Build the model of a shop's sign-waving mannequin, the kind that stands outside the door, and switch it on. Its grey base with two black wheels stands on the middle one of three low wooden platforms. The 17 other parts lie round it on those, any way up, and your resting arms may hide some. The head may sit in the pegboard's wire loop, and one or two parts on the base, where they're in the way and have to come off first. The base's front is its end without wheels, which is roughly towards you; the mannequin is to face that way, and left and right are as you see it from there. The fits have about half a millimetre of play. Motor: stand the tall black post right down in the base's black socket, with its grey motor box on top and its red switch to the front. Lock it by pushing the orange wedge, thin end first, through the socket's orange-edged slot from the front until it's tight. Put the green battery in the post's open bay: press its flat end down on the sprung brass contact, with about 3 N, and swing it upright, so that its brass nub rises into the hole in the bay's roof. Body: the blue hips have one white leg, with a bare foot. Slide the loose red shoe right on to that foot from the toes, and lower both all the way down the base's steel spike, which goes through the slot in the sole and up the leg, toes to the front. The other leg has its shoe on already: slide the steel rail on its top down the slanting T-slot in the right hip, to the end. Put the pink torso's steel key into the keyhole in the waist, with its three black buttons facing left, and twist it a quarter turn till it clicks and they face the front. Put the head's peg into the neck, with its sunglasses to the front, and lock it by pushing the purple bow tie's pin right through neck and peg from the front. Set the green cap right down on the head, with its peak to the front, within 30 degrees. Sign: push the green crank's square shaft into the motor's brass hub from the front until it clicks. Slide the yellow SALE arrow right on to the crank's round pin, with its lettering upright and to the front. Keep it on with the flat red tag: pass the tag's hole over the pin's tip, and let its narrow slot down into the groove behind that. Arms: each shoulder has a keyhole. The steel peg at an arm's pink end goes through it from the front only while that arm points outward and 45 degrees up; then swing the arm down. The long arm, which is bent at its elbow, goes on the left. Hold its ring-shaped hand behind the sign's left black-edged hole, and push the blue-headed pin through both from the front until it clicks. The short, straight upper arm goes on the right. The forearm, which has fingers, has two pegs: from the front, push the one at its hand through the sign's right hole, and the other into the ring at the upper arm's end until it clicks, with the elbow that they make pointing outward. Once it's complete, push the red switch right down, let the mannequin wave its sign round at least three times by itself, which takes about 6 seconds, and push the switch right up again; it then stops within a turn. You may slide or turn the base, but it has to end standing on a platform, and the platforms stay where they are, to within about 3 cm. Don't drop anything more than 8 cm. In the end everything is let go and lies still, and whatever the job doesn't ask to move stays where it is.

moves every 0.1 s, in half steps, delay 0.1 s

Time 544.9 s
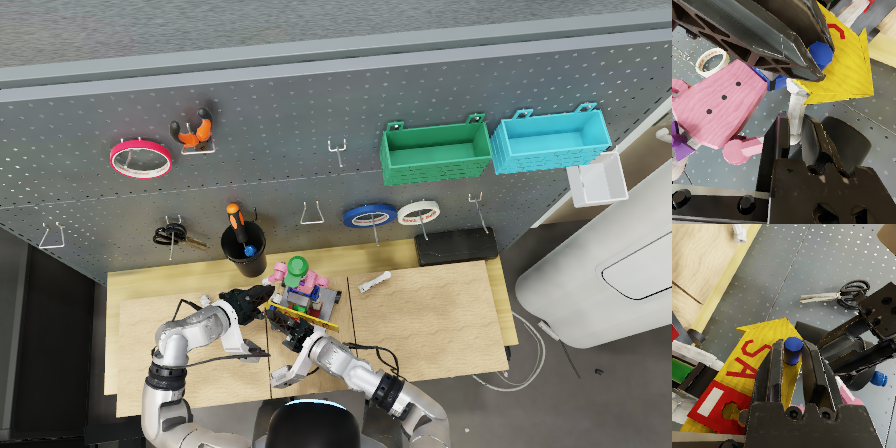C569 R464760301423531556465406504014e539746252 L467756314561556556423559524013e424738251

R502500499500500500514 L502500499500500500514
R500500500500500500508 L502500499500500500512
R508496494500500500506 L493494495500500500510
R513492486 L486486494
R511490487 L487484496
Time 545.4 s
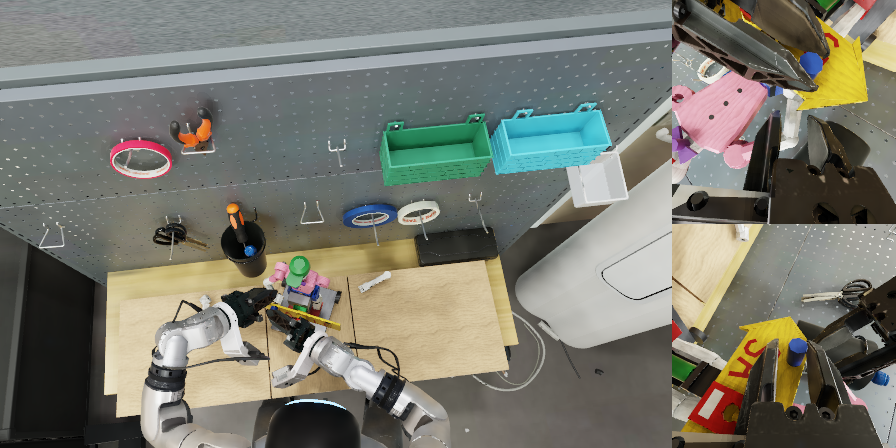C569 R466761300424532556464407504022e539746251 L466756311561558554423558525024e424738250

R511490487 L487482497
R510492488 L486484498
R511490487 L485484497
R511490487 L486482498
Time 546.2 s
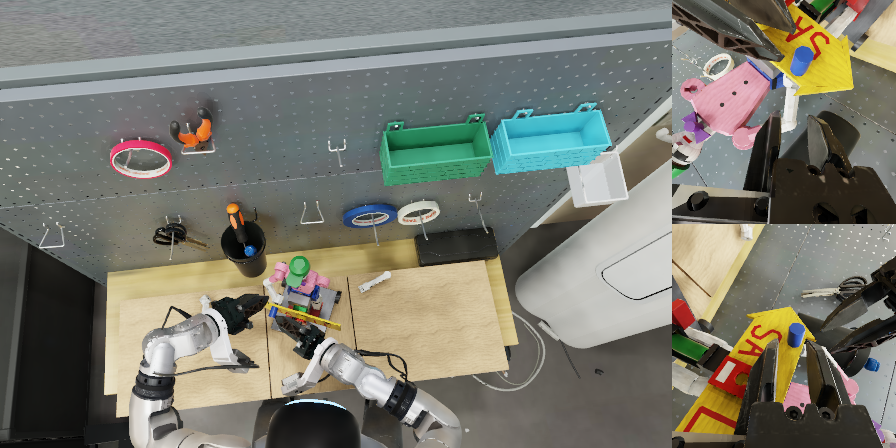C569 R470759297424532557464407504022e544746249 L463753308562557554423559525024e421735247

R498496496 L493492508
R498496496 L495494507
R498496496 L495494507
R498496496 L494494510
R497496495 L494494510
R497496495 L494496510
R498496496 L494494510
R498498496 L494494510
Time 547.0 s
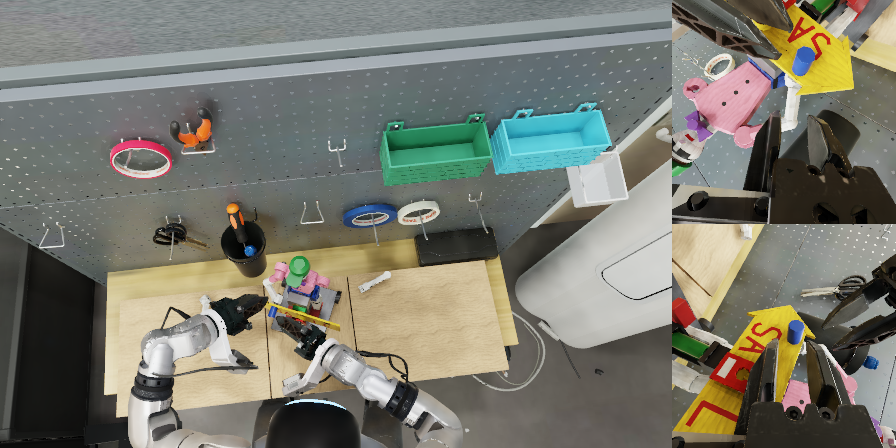C569 R470759297424532557464407505022e545746248 L463753308562557554423559525024e420736246

R498498496 L494496510
R498498496 L494496510
R498498496 L494496510502494499500
R498498496 L494494510502494499500
R498492492486498516500 L487500500491482487500
R501486488470498529500 L480504492483470475500
R502470483455498548500 L469502493474452459500
R502454483450498560500 L464496500473442453500
R507440487449498567500 L457494504470436450500
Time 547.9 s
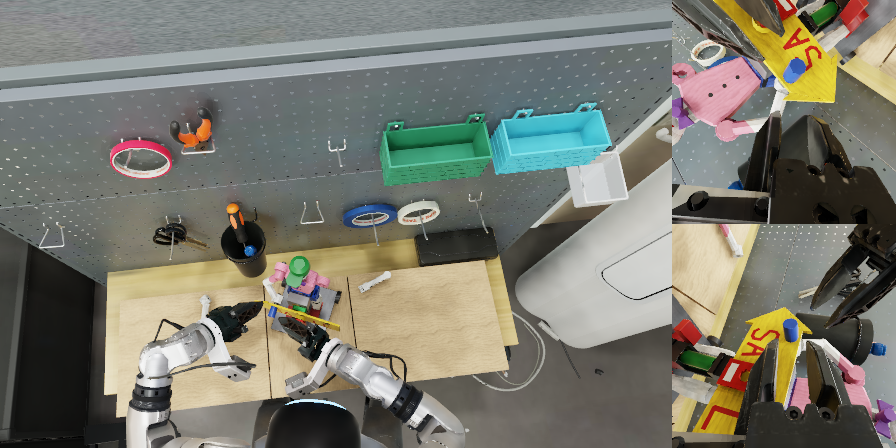C569 R471755295418526551486404526022e546746246 L459755305559555559432573499024e421738239

R513434491450500569500 L454494503470436450500
R523432497451500570500 L454502503469436449500
R529432503452502572500 L454512502468438447500
R541432515454504573500 L453528504467440445500
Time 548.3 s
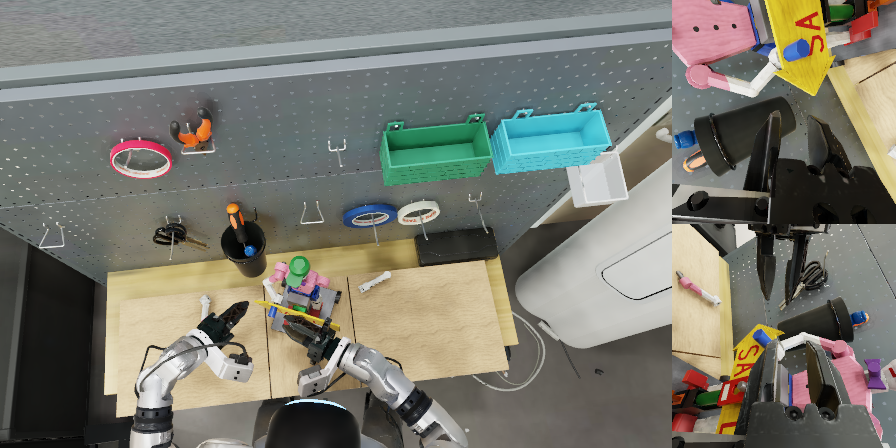C569 R475745295412505547524419553022e547747242 L453756304552551569463586465024e423741231

R552436523455506575500 L453540504467442445500
R567436533458512576505 L451550505466442443500
R578438543461516577505 L449556502463444442500
R588450558463526573500 L451558501463444442500
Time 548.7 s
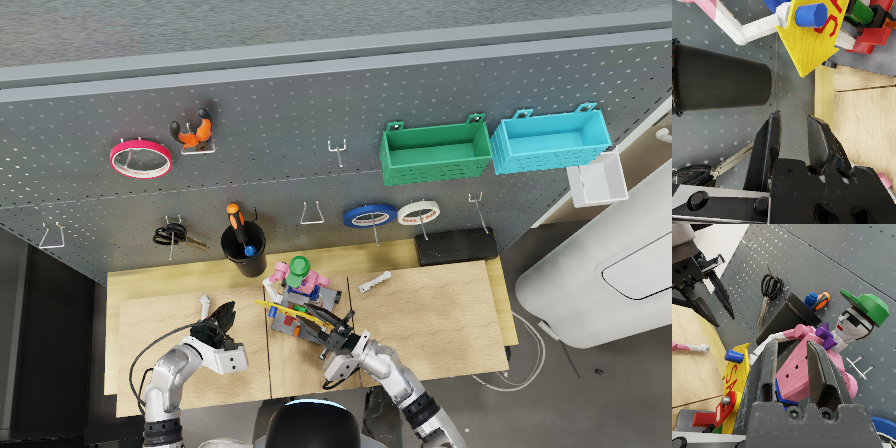C569 R486735300419481555557452567026e547748238 L446763305545548576507583444024e429746226

R597464569462532571500 L452560498463444442500
R601488578460538566500 L453562497463444441505
R605506581458540562500 L453564495463446441505
R602534580453542558500 L454564494463446441500
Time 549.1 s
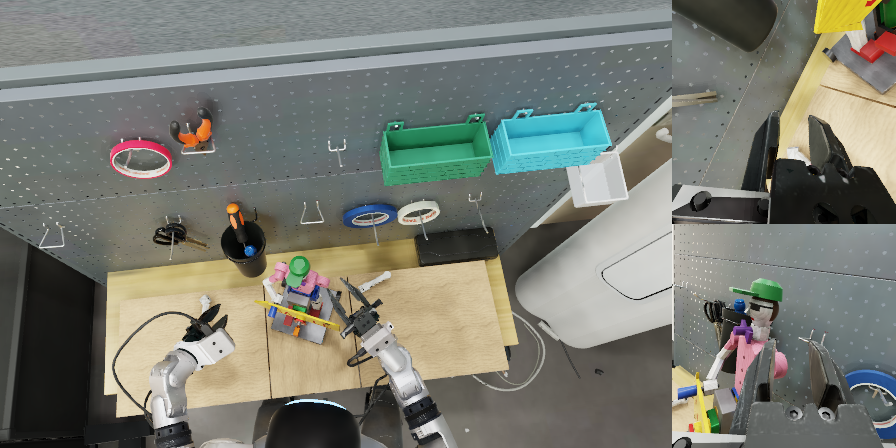C569 R502731312444467576582495558026e544749236 L439772305536549579551561439027e434749225

R599552577452542554500 L457562495463446441500
R589574569448542552500 L459564494464446440500
R580586560445540551500 L459564494464446440500
R567600547443536550505e480502513 L460566492463446438500
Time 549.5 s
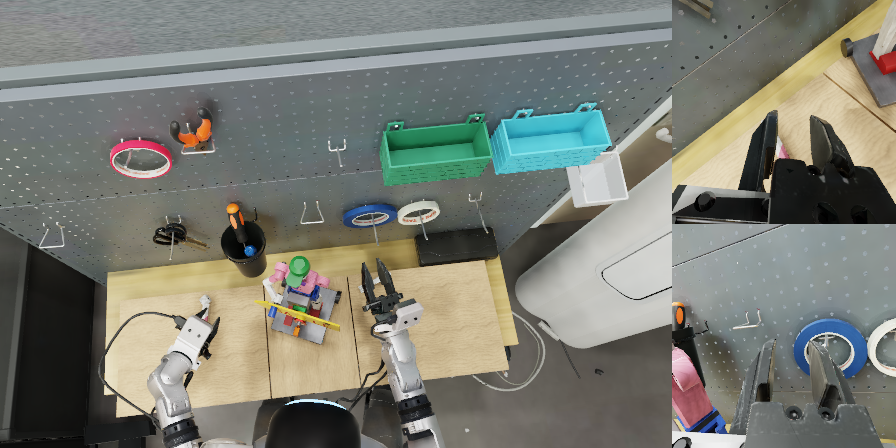C569 R519742324477481595588537529026e539751237 L431781306528552581584527453028e437751228

R556610539442534548505e481500516 L461564491462448439500
R539620523439530547500 L465566489462448439500
R526626511439528547500 L465568489463448438500
R509628495437524548500 L474558489468456447500
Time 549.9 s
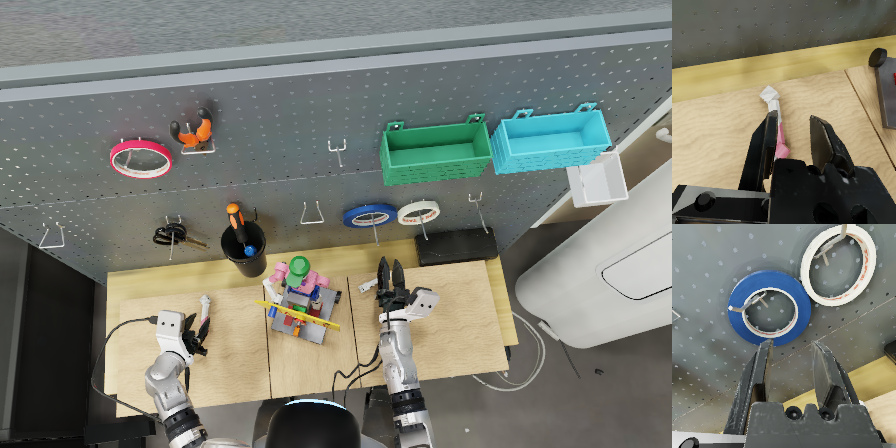C569 R528762329499513599575566492031e534751239 L424790306522559578597489481028e439753233

R495628487437522548500 L480548488473466457500
R476626472438518550500 L490528489483482475500
R461624464438516550500 L498516492491492487500
R454598463448510543500 L504508495495500496500
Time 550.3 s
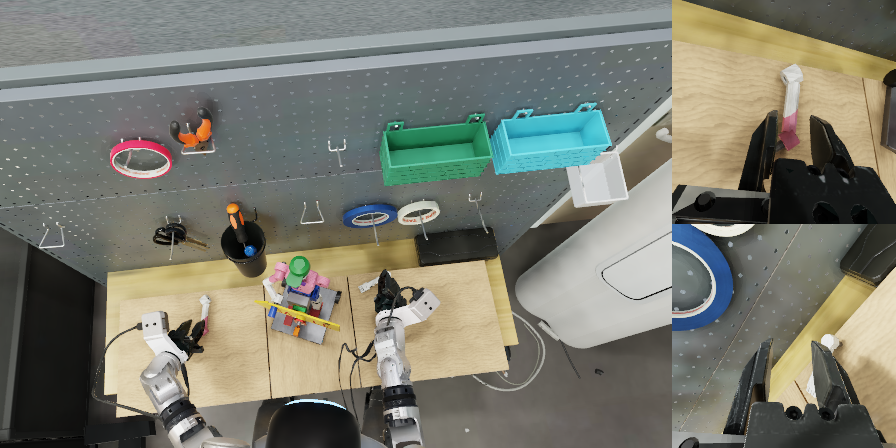C569 R527784324503549587549575456031e530751241 L420796305521563575596470498028e438752237

R466554477469502523500e488498508 L506504499e498500501
R468538481478500518500 L506504499
R473520491488498511500 L506502499
R478510496492498506500 L508504498
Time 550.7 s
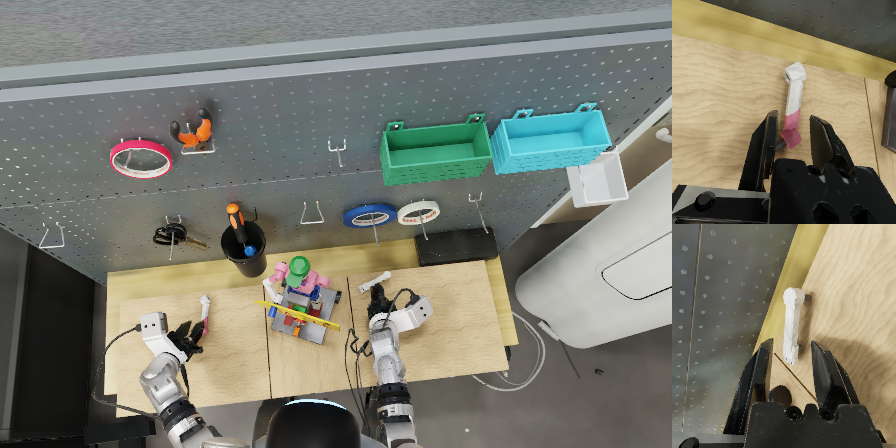C569 R523793320498564577536572441031e527751242 L420796305520563575595470499028e438752237

R485498501 L508504498
R486494503 L508504498
R485492506502494499500 L508504498
R485492506504494498500 L508504498
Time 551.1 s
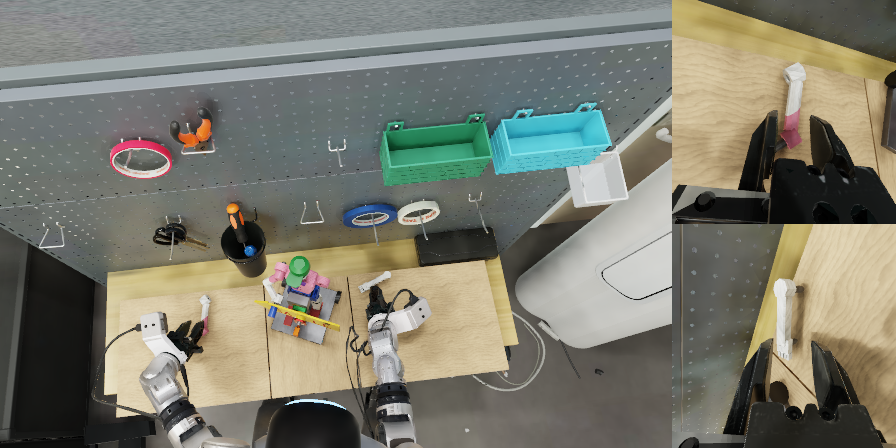C569 R523794320498565576536571439031e527751242 L420796305520563575596470499028e438752237

R485494506504494498500 L508504498
R487492505504494498500 L508504498
R487494505 L506502499
R487494505
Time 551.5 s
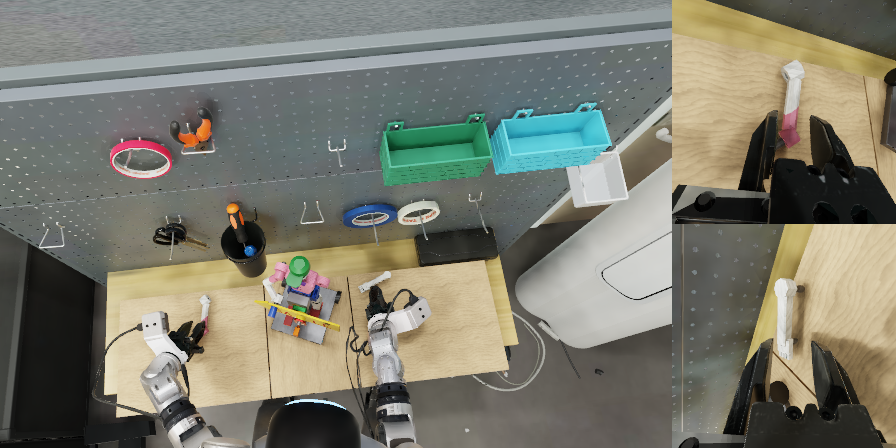C569 R523794320498565576536571440031e527751242 L421796305521563574595470498028e438752237

R487494505
R487494505
R487494505
R487494505
R487494505
R488494504
R493496504
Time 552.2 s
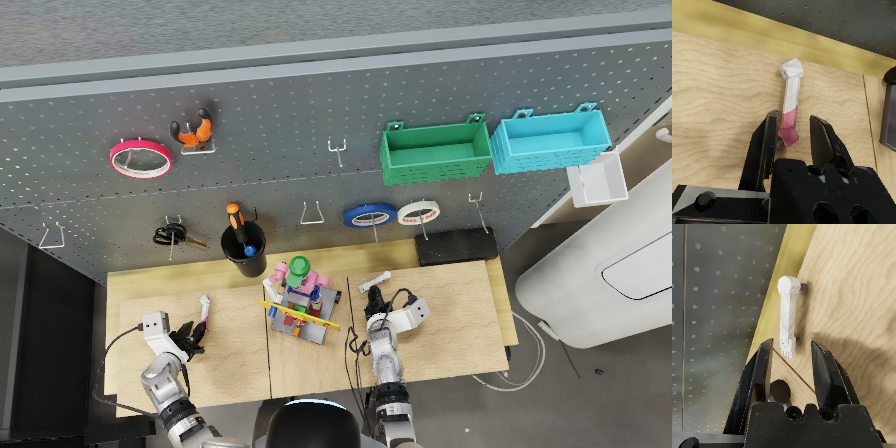C569 R522793320497565576537572441031e527751242 L421796305522564574595470498028e438752237

R496498502
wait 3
R497510513 L502510512
R499518523 L505518522
R502522521 L505522522
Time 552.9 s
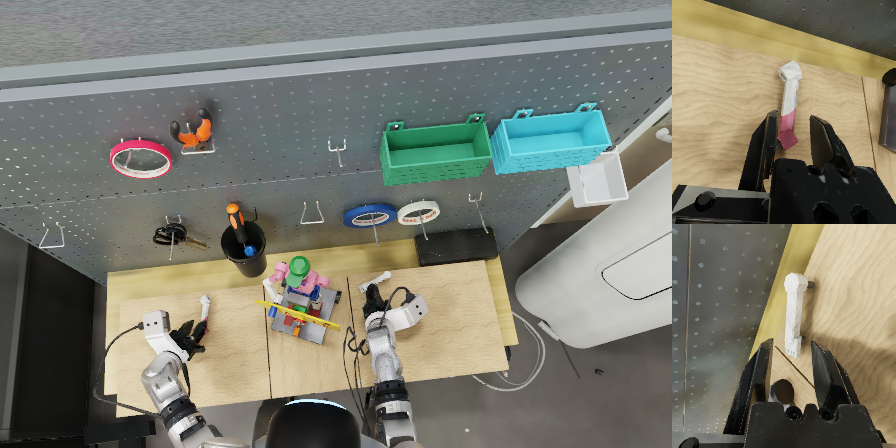C569 R521793323495564577538572442031e527750244 L422797307523562575595469497028e438752239

R506524512 L501522515
R506522511 L500518513
R505518513 L500516513
R506516511 L501516511
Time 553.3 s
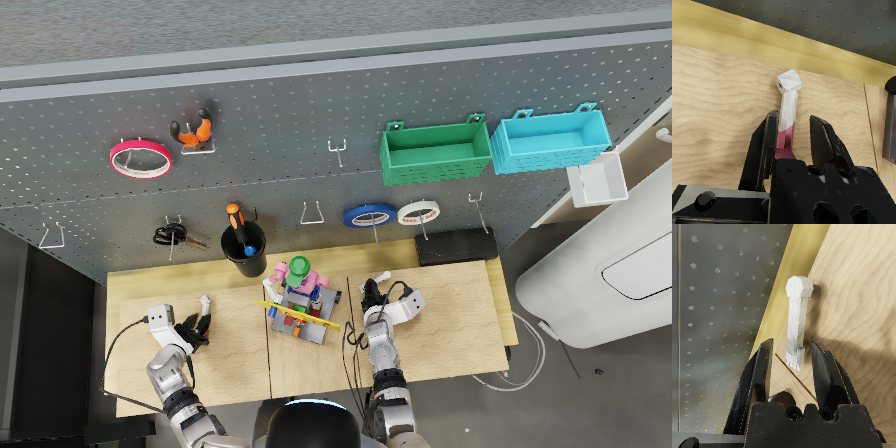C569 R520797326496564577538572442031e527748250 L423799310523562575595468498028e438752243

R506516508498504501500 L501516511
R506514511 L501516511
R504514512 L501514511
R503512505 L501510506
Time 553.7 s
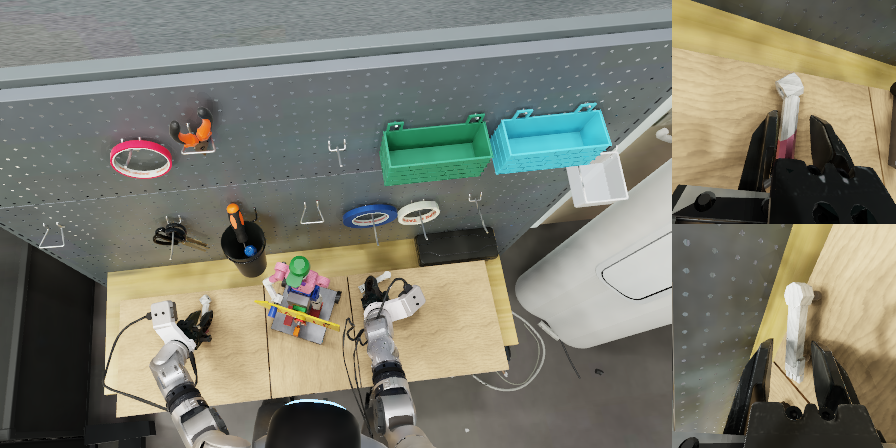C569 R521798328496564577538572442031e526746254 L424801312523562575595468498028e438751245

R506510499 L499506503
R504502498 L498504501
hold
hold
